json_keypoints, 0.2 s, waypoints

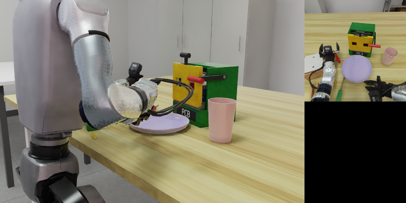R 200 -24 57, 37 71 -60, -65 -26 -72, 24. L 423 199 124, 97 20 12, -21 98 7, 84. Camera -265 -676 291, 61 76 -22, 78 -62 0
{"right": {"points": [155.8, -109.6, 128.9, 214.2, -18.3, 73.0, 186.0, -29.7, 41.9]}, "left": {"points": [306.6, 174.8, 109.0, 412.5, 249.4, 127.1, 434.1, 147.7, 120.1]}}

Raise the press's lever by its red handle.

{"right": {"points": [148.6, -121.5, 118.3, 199.9, -16.7, 82.9, 174.6, -25.4, 47.7]}}
